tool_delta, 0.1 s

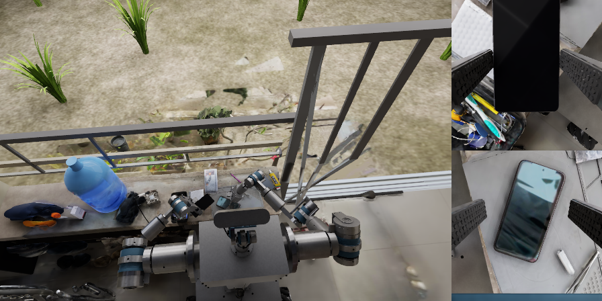R -17 1543 564, -34 94 3, 12 1 99, 92. L -199 1520 526, 25 94 22, 68 -1 -73, 76. Camera 1602, -2 85 53, 100 2 0

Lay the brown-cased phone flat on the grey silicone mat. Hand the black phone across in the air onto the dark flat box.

R504500488505503485501 L500500500500500500460
